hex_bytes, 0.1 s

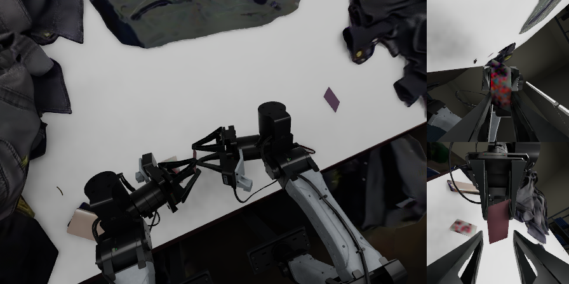R 79 560 -65, -96 26 -14, -27 -57 78, 51. L 58 532 -92, 83 27 48, -28 -55 79, 31. Camera 701, 19 98 -6, 98 -19 0

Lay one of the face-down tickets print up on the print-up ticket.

7C08027497DC7B683E7848417D27E083784D86DB8D
